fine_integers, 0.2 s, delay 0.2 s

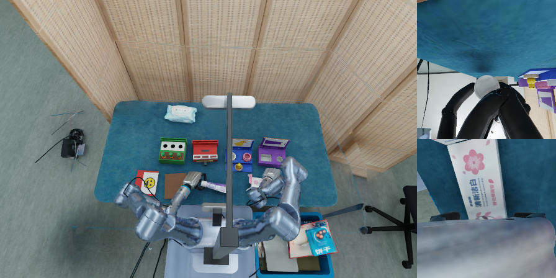R 292 -299 51, -19 2 -98, 93 -30 -19, 75, tips -13 83 130, -25 144 145, -25 80 84, -39 82 69, -57 80 62. L 277 61 45, -12 -84 -53, 99 -16 2, 30, tips 27 93 115, 56 117 140, 46 80 85, 53 84 62, 67 80 48. Camera -134 30 1366, 47 1 -88, 3 -100 0
29217,-29911,5086,-24288,-17733,2175,7510,-1286,8297,13041,-2472,14393,14464,-2461,8021,8354,-3926,8221,6928,-5668,7977,6159,27658,6143,4476,17559,14805,-9529,3005,2675,9280,11540,5596,11672,13997,4616,7980,8459,5317,8436,6207,6677,8026,4823

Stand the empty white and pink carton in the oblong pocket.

28957,-29835,3340,-24253,-17701,2180,7910,-1282,8311,13030,-2477,14336,14465,-2461,8021,8354,-3924,8222,6925,-5667,7977,6159,27646,6150,4464,17554,14799,-9521,1425,2678,9277,11546,5599,11694,14005,4616,7980,8459,5317,8436,6207,6677,8026,4823
